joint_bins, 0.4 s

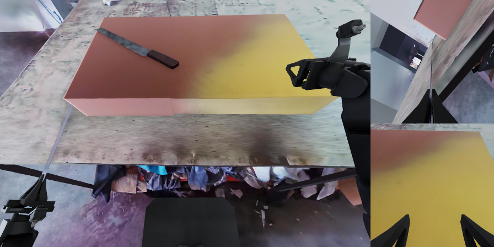R joints -10 34 2 -117 -35 -10 58, 574 -303 214, 88 12 -46, 13 -99 -1, 63. L joints -36 -22 25 79 -22 14 49, 311 477 12, 99 -6 8, 4 -54 -84, 2. Torso joints 0. Base. Camera 221 24 503, 50 1 -86, 0 -100 -1

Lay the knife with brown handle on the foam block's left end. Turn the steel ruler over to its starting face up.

128 128 128 128 128 128 128 164 124 126 128 131 177 90 133 0 128 128 128 128
